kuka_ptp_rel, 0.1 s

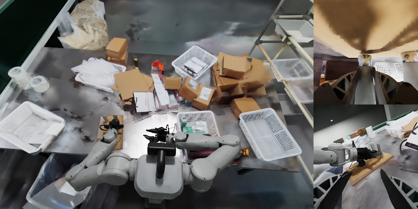R joints -21 -41 -24 -116 81 -13 4, 316 106 166, 23 94 -24, 86 -31 -40, 59. L joints 107 -34 -74 -101 121 -1 -24, 465 373 49, 89 9 -45, -10 99 0, 26. Camera -164 21 1305, 54 2 -84, 7 -100 2

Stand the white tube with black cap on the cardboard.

R: GRIP(59.9)
L: PTP_REL {A1 -0.21, A2 -0.19, A3 0.20, A4 0.26, A5 0.13, A6 0.01, A7 0.09}
L: GRIP(0.0)
